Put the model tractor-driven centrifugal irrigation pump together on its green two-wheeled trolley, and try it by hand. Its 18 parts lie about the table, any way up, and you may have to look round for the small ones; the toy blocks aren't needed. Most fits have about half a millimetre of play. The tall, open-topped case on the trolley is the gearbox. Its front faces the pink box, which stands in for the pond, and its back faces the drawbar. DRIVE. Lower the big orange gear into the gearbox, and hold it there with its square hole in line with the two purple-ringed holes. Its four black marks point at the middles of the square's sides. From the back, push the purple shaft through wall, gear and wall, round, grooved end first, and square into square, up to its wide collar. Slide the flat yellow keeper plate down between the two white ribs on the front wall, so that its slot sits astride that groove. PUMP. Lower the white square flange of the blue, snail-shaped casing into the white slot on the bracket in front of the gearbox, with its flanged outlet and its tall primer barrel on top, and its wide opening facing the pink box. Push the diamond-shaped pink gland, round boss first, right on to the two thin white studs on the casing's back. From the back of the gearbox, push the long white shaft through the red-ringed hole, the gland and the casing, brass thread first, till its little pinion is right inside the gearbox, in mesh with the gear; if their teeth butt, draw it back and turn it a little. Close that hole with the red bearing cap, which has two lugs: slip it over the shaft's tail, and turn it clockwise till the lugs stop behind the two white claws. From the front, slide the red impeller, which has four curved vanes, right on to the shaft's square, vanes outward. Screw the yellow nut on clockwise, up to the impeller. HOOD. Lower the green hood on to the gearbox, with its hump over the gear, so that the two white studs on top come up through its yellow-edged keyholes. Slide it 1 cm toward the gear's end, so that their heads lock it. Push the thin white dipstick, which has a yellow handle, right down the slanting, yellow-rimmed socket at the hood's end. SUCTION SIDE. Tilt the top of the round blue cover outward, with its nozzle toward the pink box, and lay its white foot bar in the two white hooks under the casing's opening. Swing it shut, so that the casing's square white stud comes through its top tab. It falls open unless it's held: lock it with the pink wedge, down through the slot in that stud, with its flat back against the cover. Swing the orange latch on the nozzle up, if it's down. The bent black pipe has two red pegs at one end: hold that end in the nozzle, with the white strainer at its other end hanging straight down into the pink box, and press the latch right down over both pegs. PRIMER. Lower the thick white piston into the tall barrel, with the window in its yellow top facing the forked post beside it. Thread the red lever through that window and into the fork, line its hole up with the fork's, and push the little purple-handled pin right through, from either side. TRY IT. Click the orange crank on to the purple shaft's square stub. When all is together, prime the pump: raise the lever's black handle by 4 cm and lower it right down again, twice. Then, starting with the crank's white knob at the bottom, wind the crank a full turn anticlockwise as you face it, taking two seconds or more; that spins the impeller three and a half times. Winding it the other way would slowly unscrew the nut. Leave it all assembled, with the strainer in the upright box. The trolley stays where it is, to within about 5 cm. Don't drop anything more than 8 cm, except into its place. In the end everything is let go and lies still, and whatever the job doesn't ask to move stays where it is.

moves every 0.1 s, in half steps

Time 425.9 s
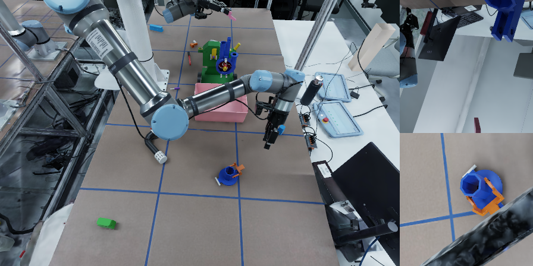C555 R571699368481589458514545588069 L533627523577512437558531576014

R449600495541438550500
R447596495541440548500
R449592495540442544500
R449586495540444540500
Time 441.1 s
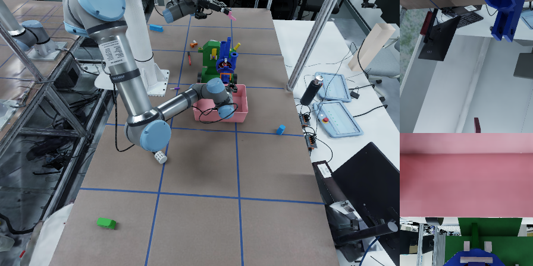C555 R533708487506524597400500506049 L533627523577512437558531576014

R494502501
R496502500
hold
hold
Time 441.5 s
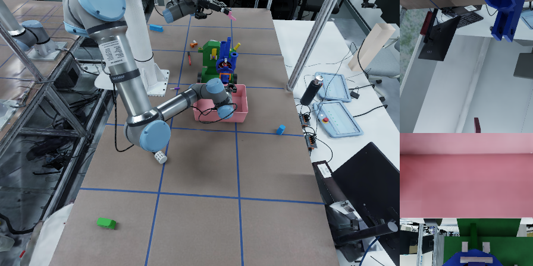C555 R533709487505524597400500506049 L533627523577512437558531576014

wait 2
R500500498
hold
R502502500
R502502502
R502502504
R502502504
R503502508
R501502508
R501504510
R501502510
R501502510
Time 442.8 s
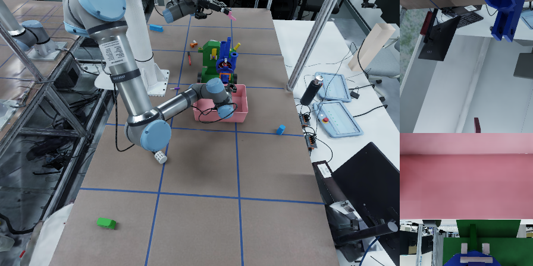C555 R533709487505524597400500505049 L533627523577512437558531576014

R501502510
R501502510
R501504510
R503502508
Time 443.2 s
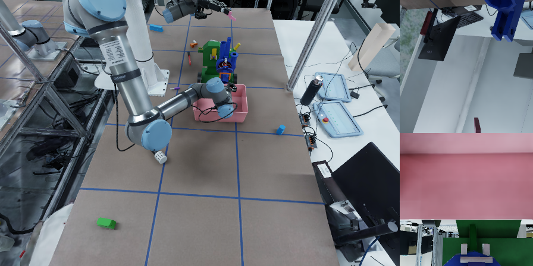C555 R533709488505524597400500505049 L533627523577512437558531576014

R503502506
R502502504
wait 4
R500500502498502498490
R500500504
R500498504
